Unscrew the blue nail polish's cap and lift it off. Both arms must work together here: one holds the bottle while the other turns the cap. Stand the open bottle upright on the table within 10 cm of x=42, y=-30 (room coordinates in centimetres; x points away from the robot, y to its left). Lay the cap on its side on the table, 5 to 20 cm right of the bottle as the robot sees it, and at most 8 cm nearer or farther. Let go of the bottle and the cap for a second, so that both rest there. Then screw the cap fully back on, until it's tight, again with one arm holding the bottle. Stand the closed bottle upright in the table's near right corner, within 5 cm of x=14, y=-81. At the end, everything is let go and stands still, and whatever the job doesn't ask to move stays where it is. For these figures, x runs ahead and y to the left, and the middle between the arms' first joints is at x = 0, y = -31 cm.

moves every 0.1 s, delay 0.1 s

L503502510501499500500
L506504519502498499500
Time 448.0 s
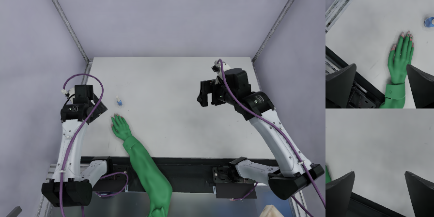C560 R542666364465562570594516531088 L412687352461578549573495568088

L512512535501498499500
L517515548502498499500
L523519561501498500500
L525520570502497500500
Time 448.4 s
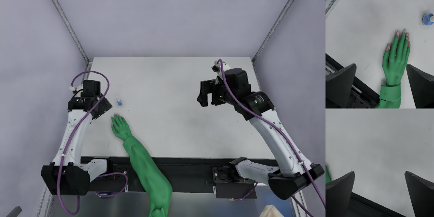C560 R542666364465562570594516531088 L419698363464584541575499566088

L525516574503497500500
L524514575504496500500
L520509565505496501500
L517505557506497501500
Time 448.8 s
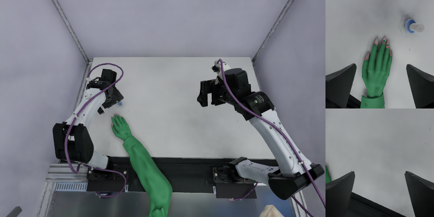C560 R542666364465562570594516531088 L427707382466586537575501566088

L512502543506497502500
L508499536505497502500
L505496529505497502500
L504496526504498502500
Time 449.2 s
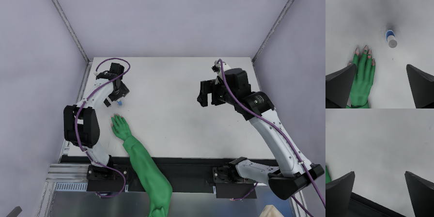C560 R542666364465562570594516531088 L430710390466587537574501567088

L501494518504498503500
L500492513504498503500
L499491509504498503500
L498491509504498503500
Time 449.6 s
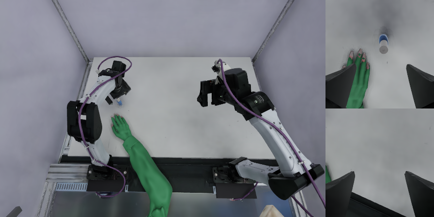C560 R542666364465562570594516531088 L431710393466587536574501567088

L498491508504498503500
L498491508504499503500
L498493507503499503500
L498496504
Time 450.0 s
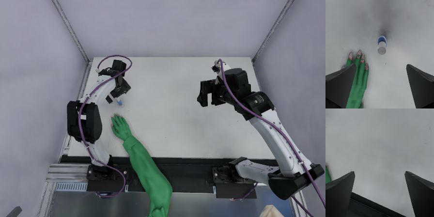C560 R542666364466562570594516531088 L431709394464585538574500568088

L499498502
hold
hold
hold
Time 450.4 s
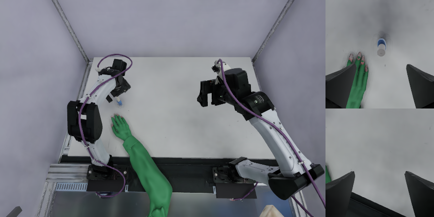C560 R542666364466562570594516531088 L431708395463584539573501568088

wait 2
L501509503499501497500
L502517507497502494500
L501526510496502493489
L501531511495502493489
L497528510497502494471
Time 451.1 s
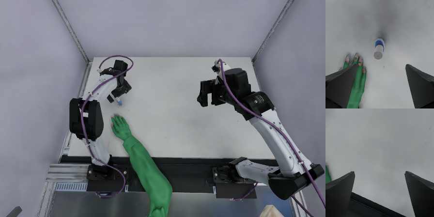C560 R542666364466562570594516531088 L432715396465587536573502568078

L496524508499502495478
L496519505500502496472
L496520500499502497486
L496518497497502497491
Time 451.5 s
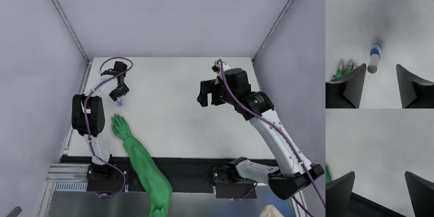C560 R542666364466562570594516531088 L431719400466587536573500568045

L497515495496502497500
L497510495497502497500
L497508495498502497500
L497507495498502498500
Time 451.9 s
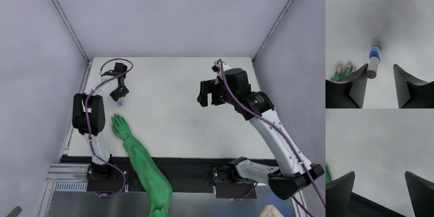C560 R542666364466562570594516531088 L431721400467587536573500568044

L497508494497502498500
L497505495497501498500
L499503497
L500502498
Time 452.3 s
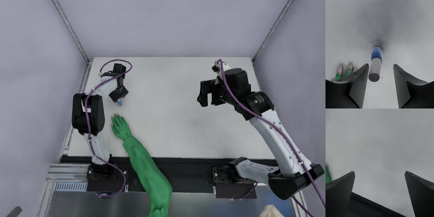C560 R542666364466562570594516531088 L430722399469588534574500568044

L501502498
hold
hold
hold
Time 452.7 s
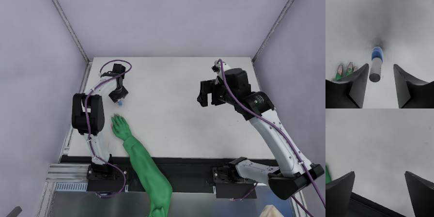C560 R542666364466562570594516531088 L430723398469589534574500567044

L500500500500500500460
L500500500500500500460
L500500500500500500469
L500500500500500500485
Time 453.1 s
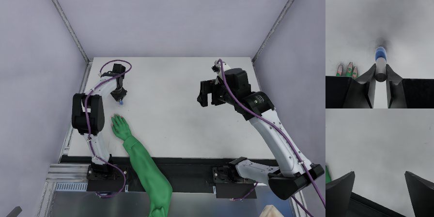C560 R542666364466562570594516531088 L430723398469589534574500567016

L500500500500500500485
L500500500500500500485
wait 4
L501491497499501501490
L502482494498501501490
L520471495499508500490
L538460497501515500490
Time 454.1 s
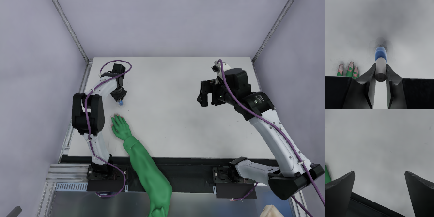C560 R542666364466562570594516531088 L430722397469590531574502567016

L564462497503525499490
L585468493504533499490
L594475487504538498490
L594478486503539498490
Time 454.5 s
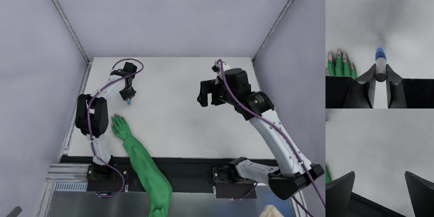C560 R542666364466562570594516531088 L451718394479590538590503543016

L592479488504539497490
L592478492504539497490
L593482493504539497490
L594489492502539498490
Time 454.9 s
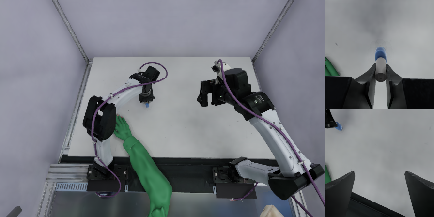C560 R542666364466562570594516531088 L479714389496590544600501505016

L593494490502538498490
L594493491502537497490
L579498493503530497490
L565502495503524497490
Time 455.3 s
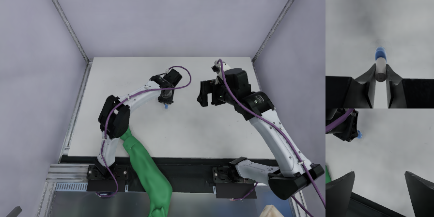C560 R542666364466562570594516531088 L506715386514589543595500469015

L538510495502515498490
L521512499501509498490
L513508503502504497490
L510507503503503496490
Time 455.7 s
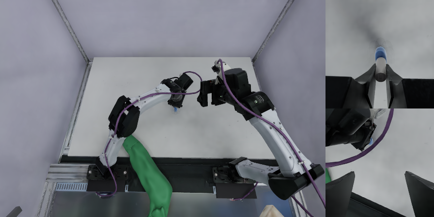C560 R542666364466562570594516531088 L514721384518590541591501458015

L508509501502502497490
L507510500
L509504501501502497490
L507503500
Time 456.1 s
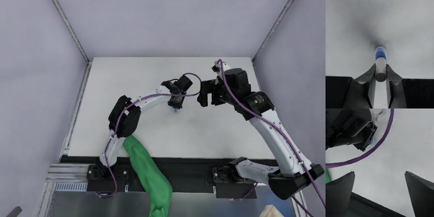C560 R542666364466562570594516531088 L514723385519589542591500458015

L505502498
L505502498
L505503498
L505503498
L505502498
L504502498
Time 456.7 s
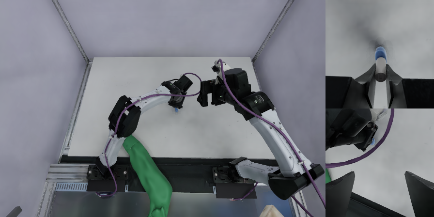C560 R542666364466562570594516531088 L515723385520589542590499457015

L502502498
L502502499
L501502499
L500502499
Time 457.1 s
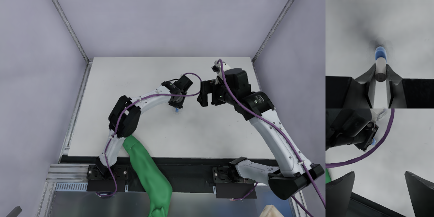C560 R542666364466562570594516531088 L515723385521588542590499457016

L499502500
L499502500
L499502500
L499502499
L499502499
L499502499
L499502500
L499502500
L504498506503499499514
L509494511506499497512
L510493514513498494519
L511487515520497490508
R501501500499501500500 L509481514528496486514
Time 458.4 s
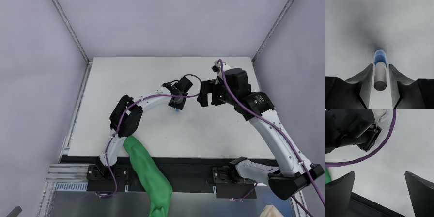C560 R542666364466562570594516531088 L515730385520588543590500457033

R502501500499503501500 L512465515535496482509
R500507501494507501500 L518450520541496477512
R497514502490512502500 L519452521542496476506
R492525506482518502493 L518454522541496476508
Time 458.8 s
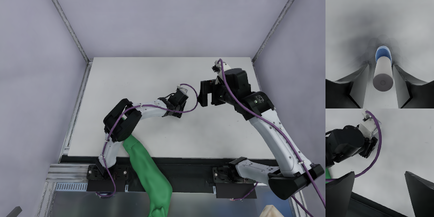C560 R542667364467565569594518528088 L513734382527574562591502458047

R487529510477523502493 L516457520540495477500
R484531513474527502489 L513458518538495478500
R483530514473530502494 L510460515537495479500
R483531513472532502490 L508462514535495480500
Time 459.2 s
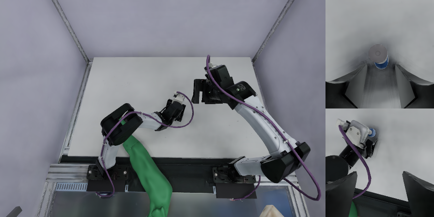C560 R535679368480581554597522503076 L515733383535548580591502458051

R484531512471533501494 L508465513534494480500
R483532512471533501490 L505471511531494482500
R483533511470533500494 L502476507529495484500
R480536512472531500489 L500483505523495488500
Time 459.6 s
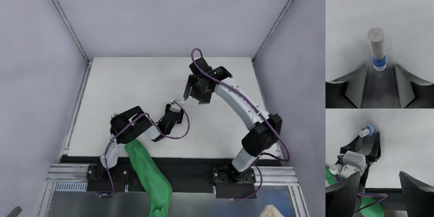C560 R528691374493594533593518469065 L516733384538521590592501461051

R478538514472529501493 L498491503519496491500
R478536512477524501491 L497491503512497495500
R480531511480520500495 L497491502507497497500
R486522507485515500494 L498491503503497499500
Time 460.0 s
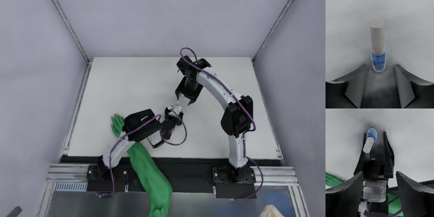C560 R520705381498599512584508446055 L516732384538505592592500462051

R489514505489512500500 L498492502502498499500
R494510501491509500500 L498492503502497499500
R496507500493507499500 L498492503502497499500
R499503499494505499500 L498492503502497499500
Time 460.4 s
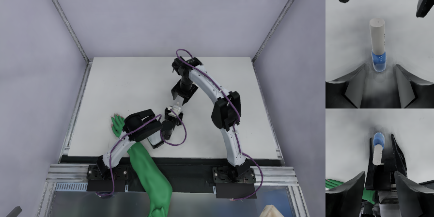C560 R515711385498600505578505438052 L515732384537505593593501463051

R502500497495504499500 L500492502
R503498494496503499500 L501492502
R504496494497502499500 L503493501
R505496494497502499500 L504493501
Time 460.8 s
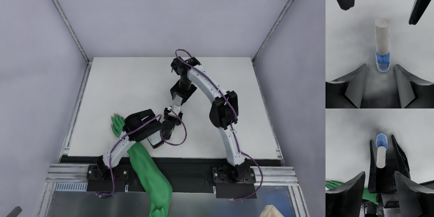C560 R515711385498600504577504437052 L514732385535505593593502465051

R505496494497502498500 L504493500
R504496495497501499500 L504493501
R503497497 L504493501
R502499499 L503493501
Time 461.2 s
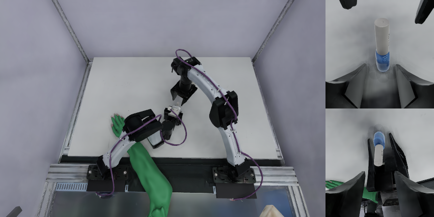C560 R515710384498600502577503436052 L515732385535505593593502464051

R502501500 L503493501
R501501501 L503493501
R500502502 L503494501
R500502502 L503494501
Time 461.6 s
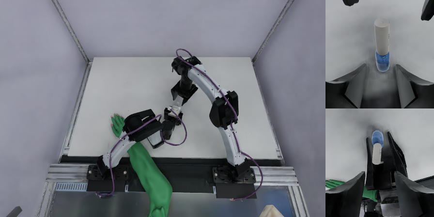C560 R516710384498600501577502436052 L515732385535505593593502464051

R500502501 L502494501
L502495500
L502496500
L501496500
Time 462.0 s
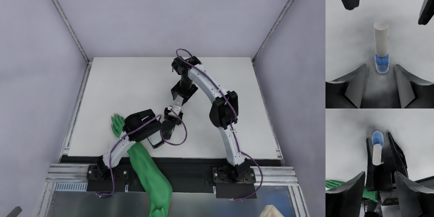C560 R516710384498600501577502436052 L515731385535504593593501464051

L501498500
hold
hold
hold
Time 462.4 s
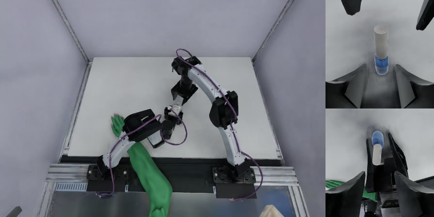C560 R516710384498600501577502436052 L515731385535503593593501464051

hold
R498507504 L500500500499500500460
R496513508 L500500500499500500460
R496520510500500499495 L500500500499500500460
R495523511500500499495 L499501500499500500480
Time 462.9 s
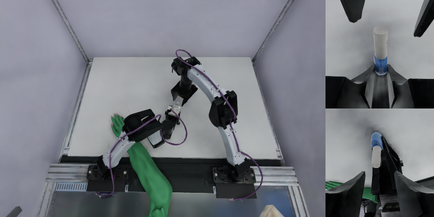C560 R516714384500600498577499436051 L515730385536503593593500464020

R496520510502500500491 L499503500499500501480
R497517508503500501494 L499504500499500501480
R499516505503500501493 L499504500
R500514502502500500500 L499503500
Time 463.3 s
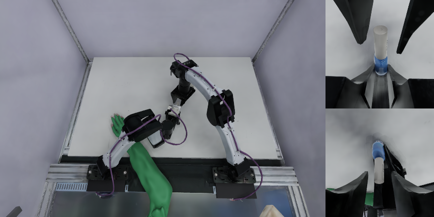C560 R515721385501600496576497436041 L515730385536503593593501464020

R499505504 L499502500
R498498506504500501500 L499502500
R498496505504500501500 L499502500
R499496504
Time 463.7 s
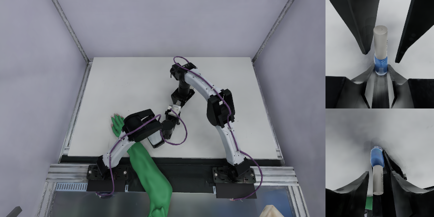C560 R515723385501600497576497436039 L515730385536503593593501464020

R499496503
R500496503
R500495502
R500494502
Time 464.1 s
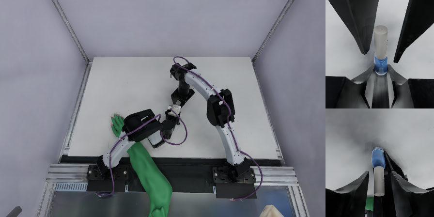C560 R515724385501600497576498436039 L515730385536503593593501464020

R500494502
R500494501
R500494501
R500494500
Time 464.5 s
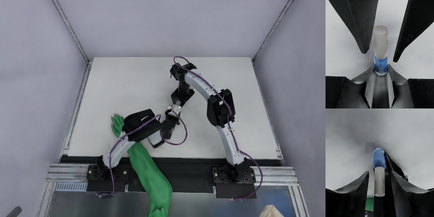C560 R515723386501600498576499436039 L515730385536503593593501464020

R500497500
hold
hold
hold
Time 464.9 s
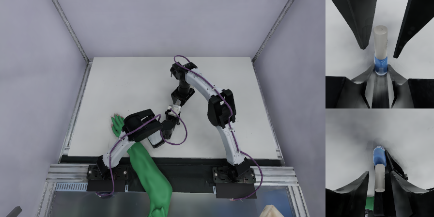C560 R515722386500600500576499436039 L515730385536503593593501464020

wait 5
R500501500499500500461
R500500500499500500461
R500500500499500500476
R499500500499500500485
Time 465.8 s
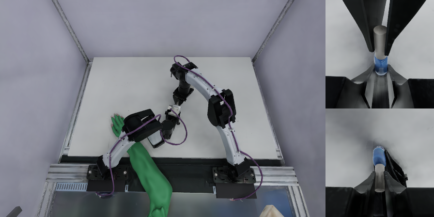C560 R515722386500600499577499436016 L515730385536503593593500464020

R499500500499500500485
R499500501499500500485
hold
hold
L500503499
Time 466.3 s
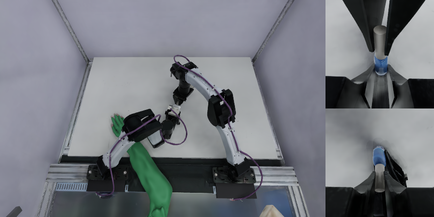C560 R515722386501600499577499436016 L515730385536503593593500464020

L499503500
L499503500
L499503500
L500503499
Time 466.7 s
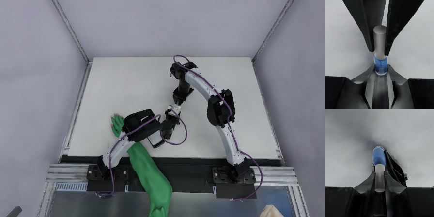C560 R515722386501600499577498436016 L515730385536503593593500464020

L500502499
L499502500
R501501498499485500490 L499502500
R504500495499469499490 L500502500
R503500496499452499490
R502500497499441499490
R502499499500434498490
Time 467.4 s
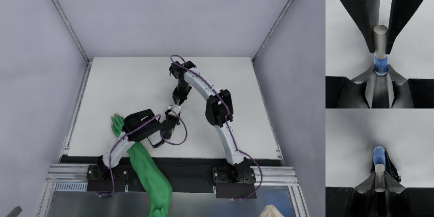C560 R515722386500600498593499463016 L515730385536504593593501464020

R503499499501431498490
R502499500502431499490
R500498501502431499490
R499498501502436499490
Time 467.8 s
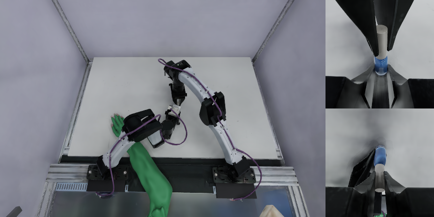C560 R514722386500600499597500524015 L515730385536504593593501464020

R498497501502440499490
R499497501502452499490
R498498501502462499490
R499494501503476500490
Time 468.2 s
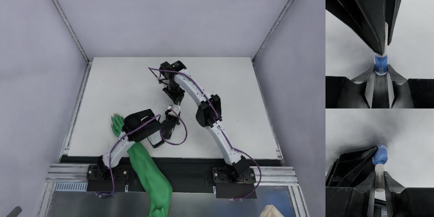C560 R513721386500600499574501567015 L515730385536504593593501464020

R500488501504485501490
R501478500506492502490
R502465498508495504490
R503459497508496504490
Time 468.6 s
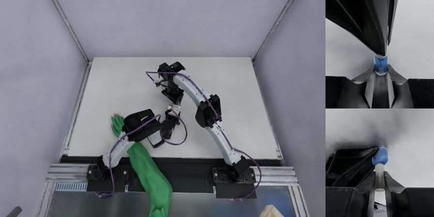C560 R513720385499600500567501574015 L515730385536504593593501464020

R503457497508497504490
R503464497507497503490
R504472496505498502490
R504478496504498501490
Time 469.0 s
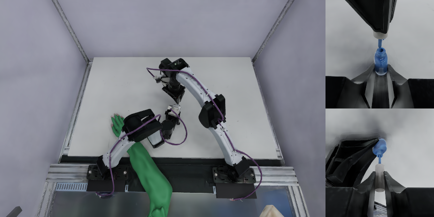C560 R513712385495600506566499575015 L515730385536503593593501464020

R504482496503498500490
R504486495503498500490
R504488495
R504488496
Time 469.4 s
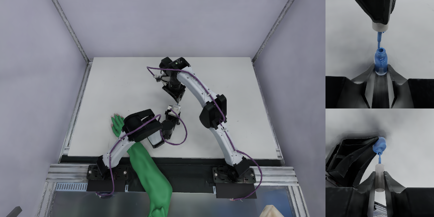C560 R514711385495600505566499575015 L515730385536503593593500464020

R501486499504498501490
R500487500504498501490
R500492500
hold
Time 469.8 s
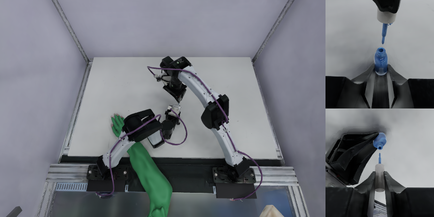C560 R514706384494599509565497576015 L515730385536503593593500464020

R500504501
R500505501
R500504501
R500504501
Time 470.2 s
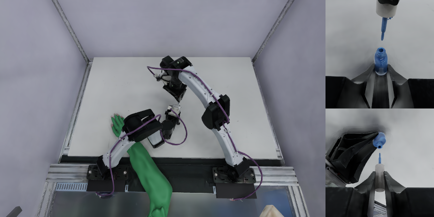C560 R514706384494599509565497576015 L515730385536503593593500464020

R500504500
R500504500
R500504500
R500503500
R500503500
R494502510505498508490
R489500520512495517490
R497496520517492526490
R504479523524491536490
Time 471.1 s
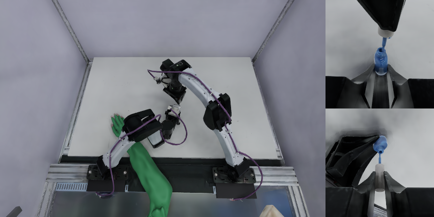C560 R517714383487599509562501579015 L515730385536503593593500464020

R511468527530491543490
R511466532533490546490
R508475533534488546490
R506483532534485545490
